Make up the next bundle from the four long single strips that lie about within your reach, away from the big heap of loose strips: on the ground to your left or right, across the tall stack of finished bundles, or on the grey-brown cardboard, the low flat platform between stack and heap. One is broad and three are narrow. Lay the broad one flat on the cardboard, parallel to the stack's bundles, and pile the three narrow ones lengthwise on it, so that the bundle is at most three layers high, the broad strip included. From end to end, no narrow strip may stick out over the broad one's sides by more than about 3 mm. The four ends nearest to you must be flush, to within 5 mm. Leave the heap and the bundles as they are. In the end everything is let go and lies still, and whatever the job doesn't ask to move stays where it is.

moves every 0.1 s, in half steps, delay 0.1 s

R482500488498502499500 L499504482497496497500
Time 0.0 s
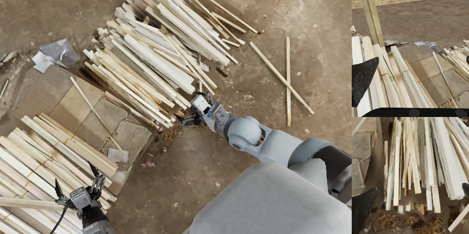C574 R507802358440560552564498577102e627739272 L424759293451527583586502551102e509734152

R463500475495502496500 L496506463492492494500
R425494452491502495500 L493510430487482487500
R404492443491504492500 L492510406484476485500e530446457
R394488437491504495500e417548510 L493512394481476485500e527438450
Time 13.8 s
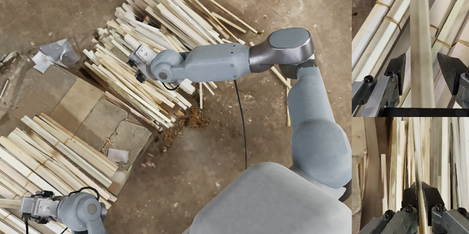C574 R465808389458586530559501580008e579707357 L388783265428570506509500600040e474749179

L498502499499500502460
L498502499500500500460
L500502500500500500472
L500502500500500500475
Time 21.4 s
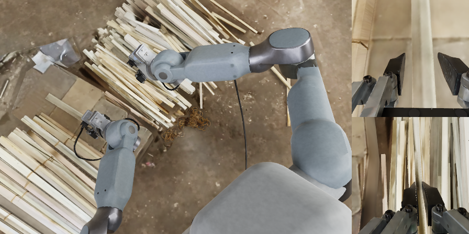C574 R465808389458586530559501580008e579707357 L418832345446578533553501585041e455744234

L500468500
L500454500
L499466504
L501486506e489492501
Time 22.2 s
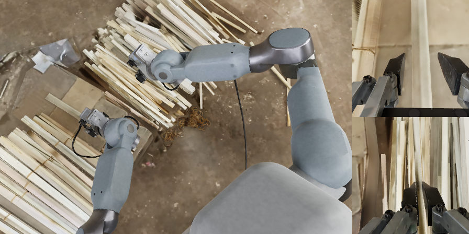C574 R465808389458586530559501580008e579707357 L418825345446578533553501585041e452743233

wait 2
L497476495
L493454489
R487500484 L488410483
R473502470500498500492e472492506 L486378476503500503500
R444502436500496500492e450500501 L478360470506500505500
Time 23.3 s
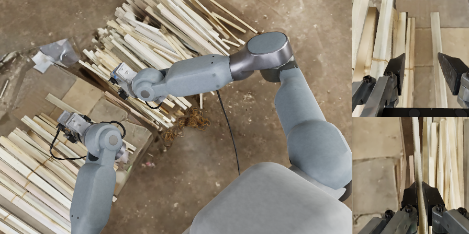C574 R449808372457586529556500583008e564710355 L409788331443575534553502585041e439737216

R421508410 L446404415506500505500
R421508413500496500492 L437420403505500507500
R420508415 L434432397505500507500
R430528431500496500492 L442454404505502504500
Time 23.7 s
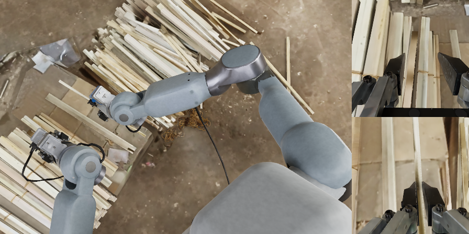C574 R430809351456585528554500584008e547716347 L395769310440572536552501585041e432729195

R439548445 L444466411503500503500e473426393
R466564475 L464480437503500503500e480438427
R482564493 L476486460
R497550510 L494498482
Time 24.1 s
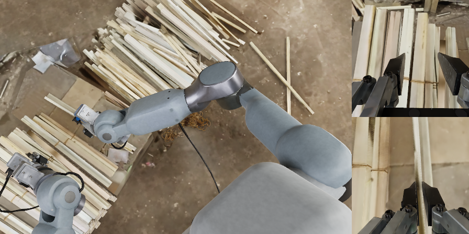C574 R421817342455585526552501585008e537719340 L387764297439570537552500585041e428718180

R502532510 L497500495
R501514506
R502506501
hold
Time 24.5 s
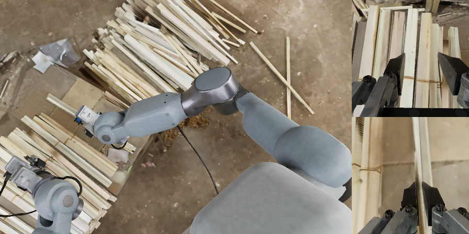C574 R420823344456585527553500585008e534721337 L386763295439570537552500585041e427716177

Re496492505
Re496492505
hold
hold
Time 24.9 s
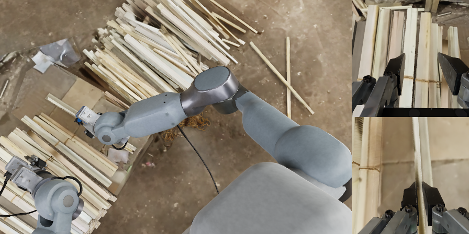C574 R421823344456586527553500585008e534720338 L386764295439570537552500585041e428717177

hold
R500508500
R500516500
R502520501
R504520501
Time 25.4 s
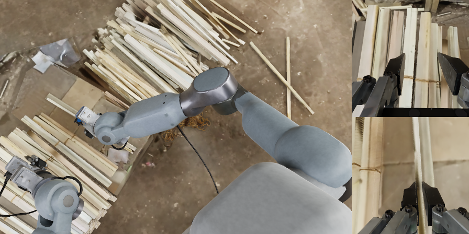C574 R420824344455585527553501585008e533721337 L386764295439570537552500585041e428717177

R504518501
R504518501
R504518501
R503512503
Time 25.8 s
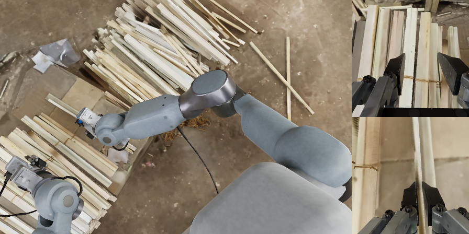C574 R420827344455585527553501585008e533722336 L386764295439570537552500585041e428717177

R503506503
hold
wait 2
R503502500498498499514
R500502500498500499509
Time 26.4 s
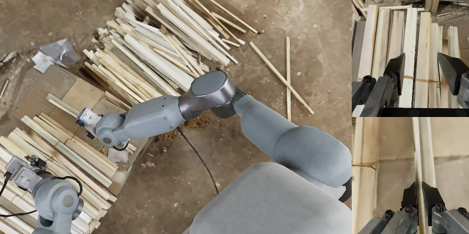C574 R420828343456586527552501585008e533722335 L386764295439570537552500585041e428717177

R502500504500500500507
hold
hold
hold
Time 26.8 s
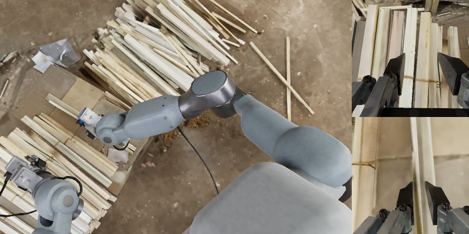C574 R421829344456586527552501585016e533722335 L386764295439570537552500585041e428717177

R498492499
R500484500
R500468500
R499454502
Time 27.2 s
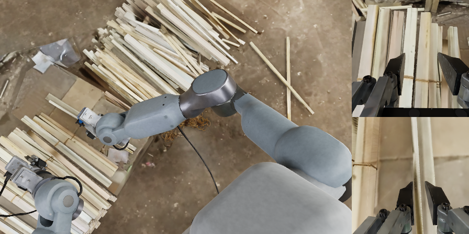C574 R421827344456586527552500585016e533721336 L386764295439570537552500585041e428717177

R496466499
R494484498
R500500497
hold
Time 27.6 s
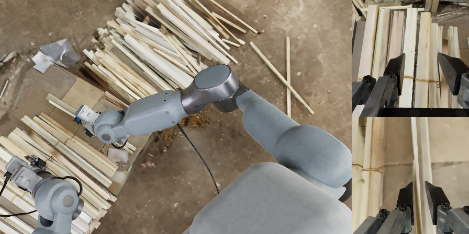C574 R420821344455585526552501586016e534719338 L386764295439570537552500585041e428717177

hold
R503512500
R502522501
R502522501
R503518500
R500516500500502500500
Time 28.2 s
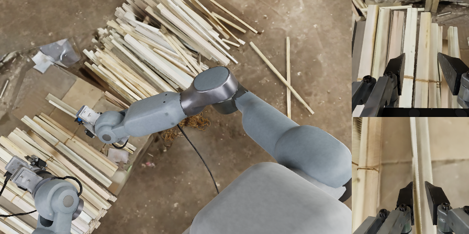C574 R420824344456586526552501585016e534720337 L386764295439570537552500585041e428717177

R500518497
R500512497
R503512500
R500514500
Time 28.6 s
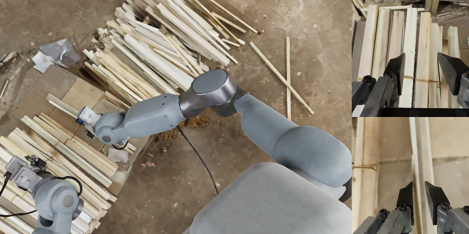C574 R420827344456586527553501585016e533721336 L386764295439570537552500585041e428717177

R501514498
R501508498
R503506500
hold
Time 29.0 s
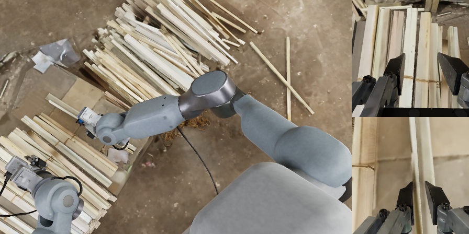C574 R420828344456586527553501585016e533722335 L386764295439570537552500585041e428717177

hold
hold
hold
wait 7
R498500499500498500489
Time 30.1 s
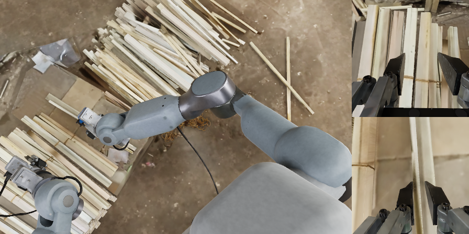C574 R421829344456586527553501585016e532722335 L386764295439570537552500585041e428717177

R498500499500498500489
R500500500500500500493
hold
hold
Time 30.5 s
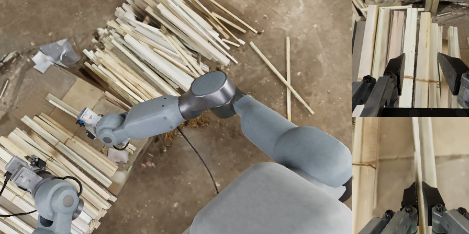C574 R420829344456586526552501585008e532722335 L386764295439570537552500585041e428717177

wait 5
R500498503
R502498504
R502498504
hold
hold
hold
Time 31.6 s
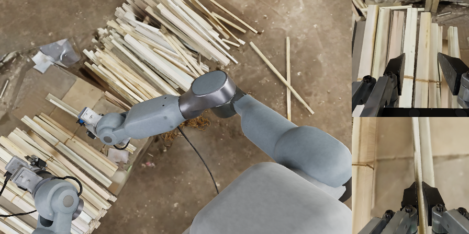C574 R421829344456586526552501585008e533722335 L386764295439570537552500585041e428717177

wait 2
R498500499500500500509
R500500500500500500509
R500500500500500500507
hold
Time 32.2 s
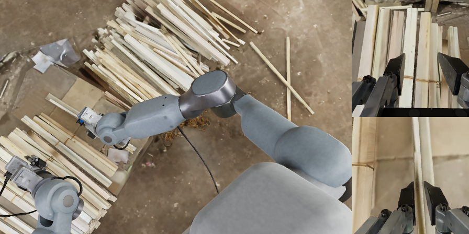C574 R421829344456586526552501585014e533722335 L386764295439570537552500585041e428717177

hold
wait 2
R500492500
R500484500
R498466499
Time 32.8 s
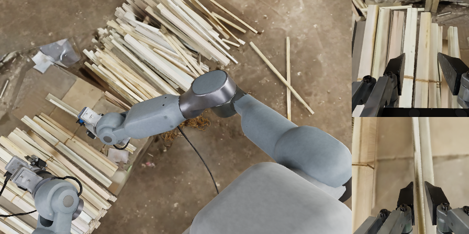C574 R421828344456586526553501585015e533721336 L386764295439570537552500585041e428717177

R498456499
R496468499
R497488497
hold
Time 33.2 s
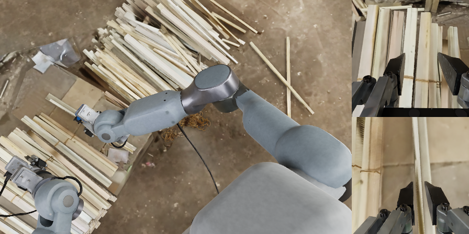C574 R420822344455586527553501585015e534719339 L386764295439570537552500585041e428717177

hold
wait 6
R524494502500502500540
R547488505500502500540
R587478506500504500540
